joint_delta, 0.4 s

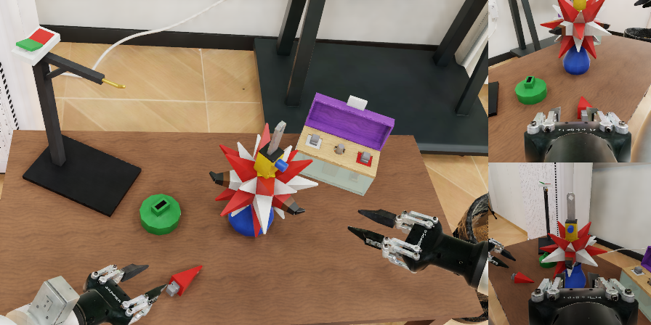R joints -97 24 25 121 44 0 -16, 385 -150 456, 62 70 -35, 75 -66 0, 36. L joints 61 -13 27 -109 -46 -10 5, 364 170 330, 55 -66 -51, -77 -64 0, 44. Camera 3 199 1130, 58 -21 -79, -13 -98 16

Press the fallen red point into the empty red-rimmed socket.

R500500500500500500500499 L512481492485517542480501
